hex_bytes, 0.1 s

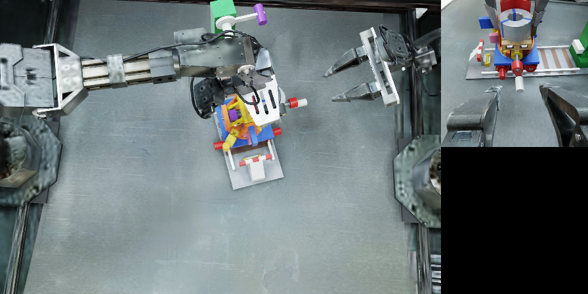R 228 804 329, -90 38 -22, -24 0 97, 42. L 103 796 297, 26 97 3, 24 -4 -97, 56. Camera 948, 1 97 25, 100 -1 0

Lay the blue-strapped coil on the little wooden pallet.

8008008008008008005C77F880280F800800800C48
